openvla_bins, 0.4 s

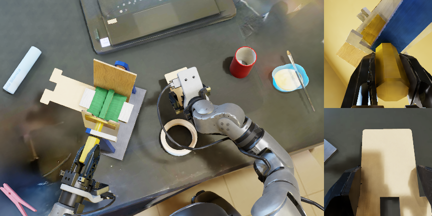R 58 -50 977, -26 -42 87, 93 -35 11, 64. L -157 89 818, 31 -91 27, -78 -8 63, 26. Camera 979, 0 -30 -95

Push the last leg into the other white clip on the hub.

119 149 99 138 106 79 74 128 128 128 128 128 128 0
